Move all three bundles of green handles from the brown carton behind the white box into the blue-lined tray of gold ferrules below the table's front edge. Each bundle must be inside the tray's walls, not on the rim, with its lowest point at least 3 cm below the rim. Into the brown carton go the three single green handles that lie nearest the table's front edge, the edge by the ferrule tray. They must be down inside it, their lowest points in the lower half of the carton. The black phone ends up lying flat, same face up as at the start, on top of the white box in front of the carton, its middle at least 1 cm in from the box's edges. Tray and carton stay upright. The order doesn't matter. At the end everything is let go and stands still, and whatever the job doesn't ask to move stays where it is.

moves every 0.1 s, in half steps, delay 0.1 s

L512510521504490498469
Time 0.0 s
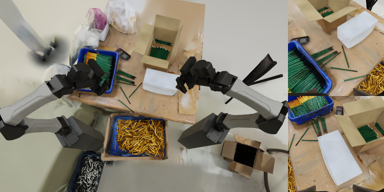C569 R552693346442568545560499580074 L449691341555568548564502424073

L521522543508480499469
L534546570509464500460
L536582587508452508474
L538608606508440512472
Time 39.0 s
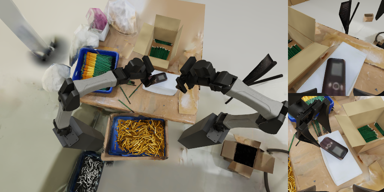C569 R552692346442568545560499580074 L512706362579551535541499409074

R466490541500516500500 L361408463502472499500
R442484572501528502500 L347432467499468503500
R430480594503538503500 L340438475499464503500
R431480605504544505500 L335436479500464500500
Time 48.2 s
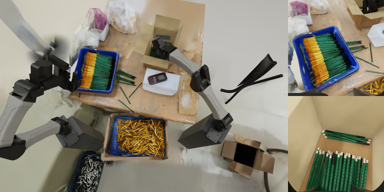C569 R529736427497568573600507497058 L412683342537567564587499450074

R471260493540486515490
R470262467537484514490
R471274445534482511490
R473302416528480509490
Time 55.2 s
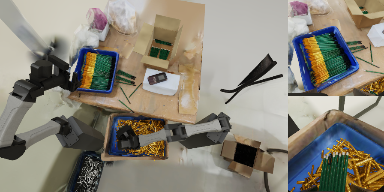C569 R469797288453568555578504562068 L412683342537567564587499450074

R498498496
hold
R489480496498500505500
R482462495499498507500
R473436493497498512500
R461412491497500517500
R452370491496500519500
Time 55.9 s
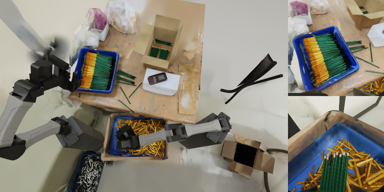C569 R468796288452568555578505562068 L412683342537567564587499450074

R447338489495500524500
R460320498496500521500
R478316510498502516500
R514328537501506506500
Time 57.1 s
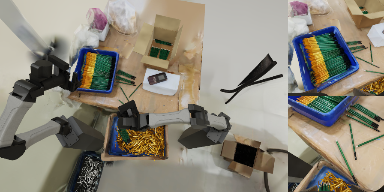C569 R478731314457564563587510549068 L412683342537567564587499450074

R585392618506518495500
R587400621506518495500
R587406621506516495500
R588414623506516493500
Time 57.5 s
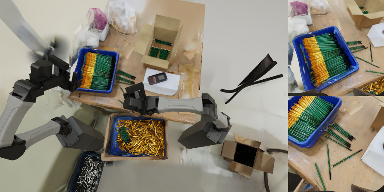C569 R489717332465564569591507540068 L412683342537567564587499450074

R588420625506514493500
R583426627505514496500
R577420630504512498500
R576420631504510500505
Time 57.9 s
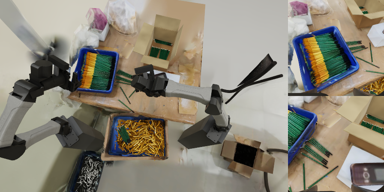C569 R503708355477564573596501529068 L412683342537567564587499450074

R572422632505510502505
R573436630504508500500
R569446629504508500500
R566468628501508497500
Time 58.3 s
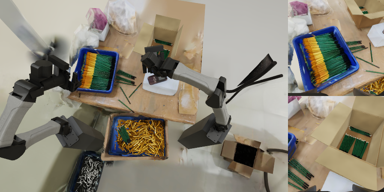C569 R517696382485562577598502518073 L412683342537567564587499450074

R561492628499506494500
R550520611496504491500
R542534595492502488500
R526530567494500492500
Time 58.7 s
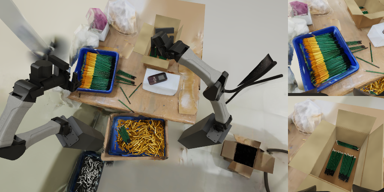C569 R528693403492561579600500510073 L412683342537567564587499450074

R515520553
R505512526
R499512512497496497500
R496514502496496495500
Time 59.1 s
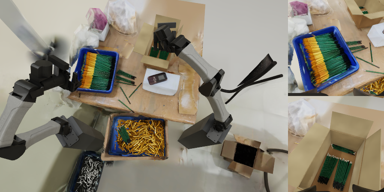C569 R531693409493561579600500509073 L412683342537567564587499450074

R495520502
R495522502
R495522502
R496518502
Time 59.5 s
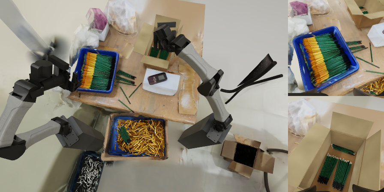C569 R530694409493562578599499510073 L412683342537567564587499450074

R497512499
R500502500
hold
hold
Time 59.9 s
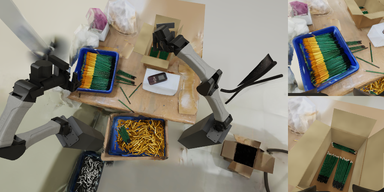C569 R530696410493563577599498511073 L412683342537567564587499450074

R492524501501510502500
R484548503502518504500
R483580516503528507500
R485612526499536507500
R497622537496534506496
R504612549500532509500
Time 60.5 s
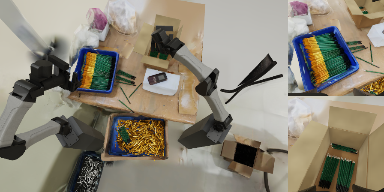C569 R528705413499562579600502500072 L412683342537567564587499450074

R509582549502526510500
R520566546501524508500
R526566539498522505500
R521560532498518505500
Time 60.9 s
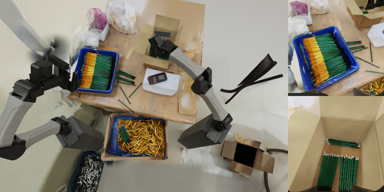C569 R528723419506564577599504489068 L412683342537567564587499450074

R515550519497516503495
R512542512497514503495
R512542508496512502495
R516546506496512500500
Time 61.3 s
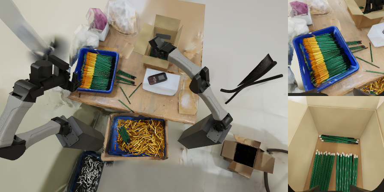C569 R530731421509566574599503485063 L412683342537567564587499450074

R517548510496510500500
R520552511496510500500
R526542504492510497500
R530538493489510494500
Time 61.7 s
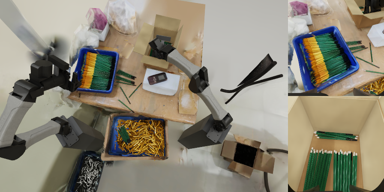C569 R533736422512568572598501482060 L412683342537567564587499450074

R529534487487508495500
R529526487488508497500
R537530484484510494500
R543530483483512492500
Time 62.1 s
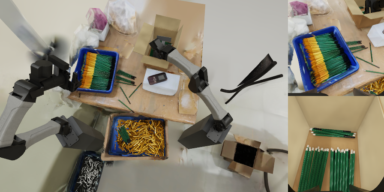C569 R535738420514572568598498482060 L412683342537567564587499450074

R543528488486512493500
R538526492487512495500
R534526493489510494500
R529524500494510496500
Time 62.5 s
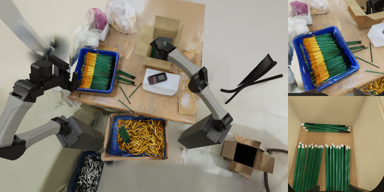C569 R538739417518575563598494480059 L412683342537567564587499450074

R519520504497508499500
R521520504497508497500
R521520504497508497500
R519520504497508499500
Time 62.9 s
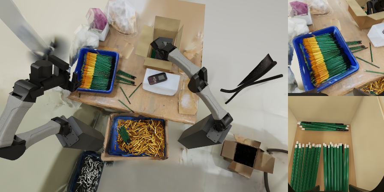C569 R538739417518576562598494479059 L412683342537567564587499450074

R519520504497508497500
R521520502497506497500
R517518503498504496500
R518516501496502495500
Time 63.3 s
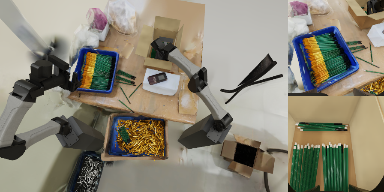C569 R539741417519576562597494477059 L412683342537567564587499450074

R513500501
R510498502
R509496505
R506496504
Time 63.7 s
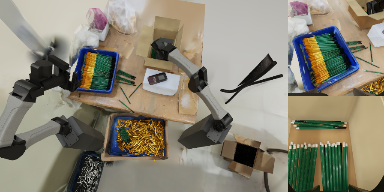C569 R541743417521577560597493476059 L412683342537567564587499450074

R498494501
R492494501
R492494501
R492494501
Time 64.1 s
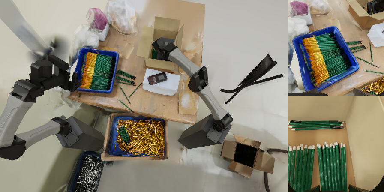C569 R542743417522577560597492476059 L412683342537567564587499450074

R492494501
R492494501
R492494501
R498504505
R503514507
R507522501
R509520491
R508526494495500498500
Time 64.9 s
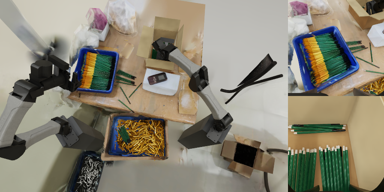C569 R541743419521575563597494476060 L412683342537567564587499450074

R508534494495500498500
R509532491493500499500
R510534489490500498500
R508532488490500498500
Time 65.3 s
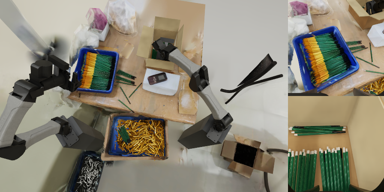C569 R541743420521574564597494475060 L412683342537567564587499450074

R508532488491500500500
R508532488491500500500
R508532488490500498500
R508532488490500498500
R508532488491500500500
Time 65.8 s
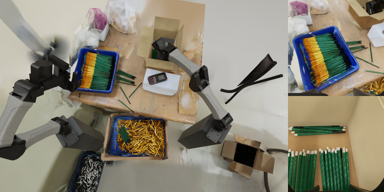C569 R542743420521574564597493475060 L412683342537567564587499450074

R508532488491500500500
R508532488488500499500
R508532488488500499500
R506530489489500500500
R506530489491500500500
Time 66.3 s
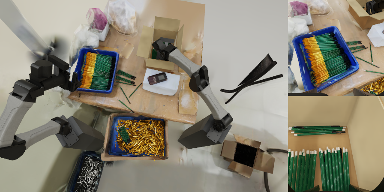C569 R542743420521574564597493475060 L412683342537567564587499450074

R506530489491500500500
R505516487493500499500
R502502486496500500500
R500488485497500499500
R497474484500500500500
R495474485
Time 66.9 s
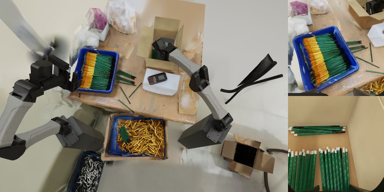C569 R542743420521574564597493475060 L412683342537567564587499450074

R495476485
R495476485
R496474486
R495474485
R494476487
R490474493
R491468500504500505500
